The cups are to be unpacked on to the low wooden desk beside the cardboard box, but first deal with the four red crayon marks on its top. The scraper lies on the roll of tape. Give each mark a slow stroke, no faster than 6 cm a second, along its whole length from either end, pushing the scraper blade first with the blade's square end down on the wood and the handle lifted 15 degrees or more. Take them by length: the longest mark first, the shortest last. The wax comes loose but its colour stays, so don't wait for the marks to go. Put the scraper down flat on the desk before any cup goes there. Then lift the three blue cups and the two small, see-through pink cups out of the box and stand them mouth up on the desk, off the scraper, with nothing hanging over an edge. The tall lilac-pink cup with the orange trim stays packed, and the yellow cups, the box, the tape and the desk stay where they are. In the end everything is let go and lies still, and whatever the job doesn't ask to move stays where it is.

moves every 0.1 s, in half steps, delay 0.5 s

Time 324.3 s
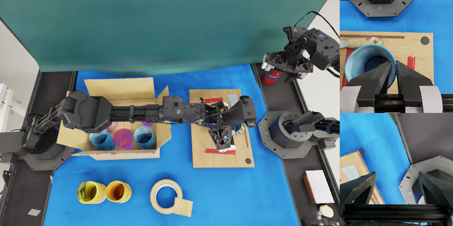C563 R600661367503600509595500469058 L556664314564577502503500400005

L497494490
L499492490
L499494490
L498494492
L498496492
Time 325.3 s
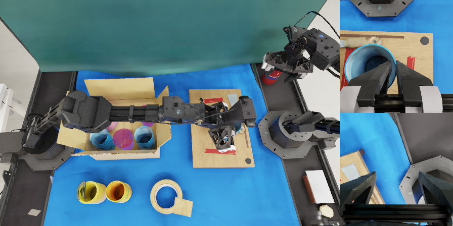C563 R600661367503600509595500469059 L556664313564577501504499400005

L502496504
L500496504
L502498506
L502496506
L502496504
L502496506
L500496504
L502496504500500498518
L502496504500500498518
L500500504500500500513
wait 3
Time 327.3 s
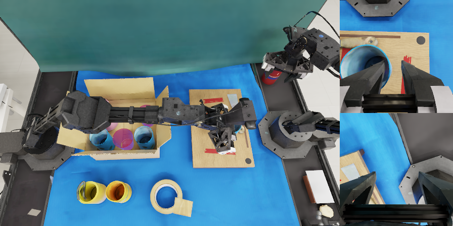C563 R600661367503600509595500469059 L556664312564577500503498400022

L368472537
L360490540
L356498536500500504500
L354508534500502508500
L356518532499506516500
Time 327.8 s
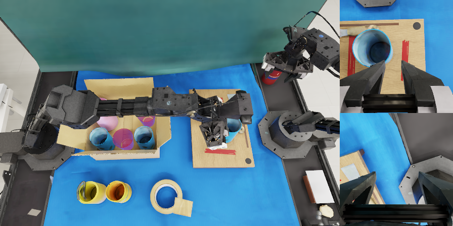C563 R600661367503600509595500469059 L542651312558581498498499400022

L356532532501510522500
L370550529499510526500
L385564524498510528500
L405586519499506522500
L419602516499504518500
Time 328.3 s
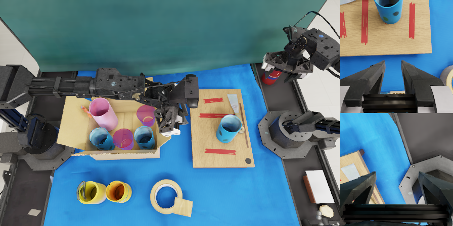C563 R600661367503600509595500469059 L509646320557582497495500400022

L447594511497500512500
L468578508497498510500
L486556503498498508500
L494536504498500506500
L498528502498500506500
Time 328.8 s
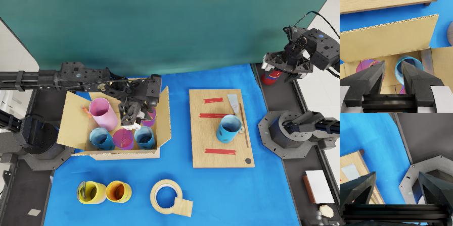C563 R600661367503600509595500469059 L486654324546589495488500401022

L500526502498498508500
L500526502498498508500
L500526502498498508500
L500524502500498508500
L500516502
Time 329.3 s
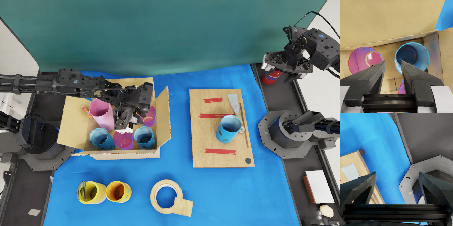C563 R600661367503600509595500469059 L480662325545589494487500401022

L500512502
L500508500
hold
hold
hold
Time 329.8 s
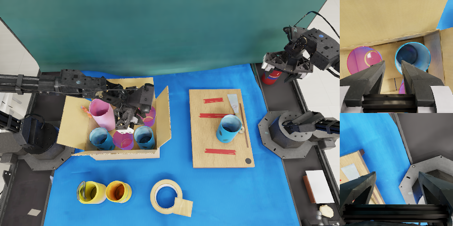C563 R600661367503600509595500469059 L480664325543590494488499401022

L502514496
L502530492
L503548488
L503560488
L501560488
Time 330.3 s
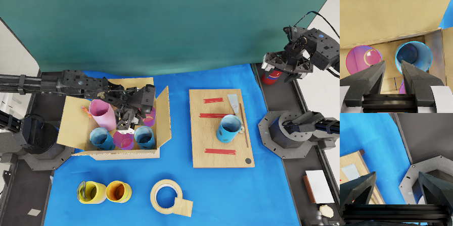C563 R600661367503600509595500469059 L480666326541591494488499401022

L500552492
L500536494
L500522492
L498512492
L498506494
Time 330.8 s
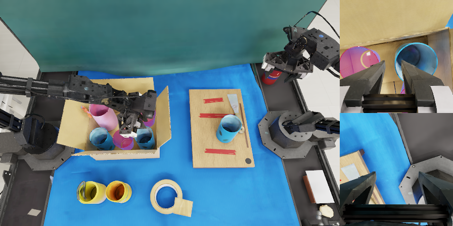C563 R600661367503600509595500469059 L480674325541591495489499401022

L498502494500504498478
L500500494498504498478
L498502492500504500491
L500500496
hold
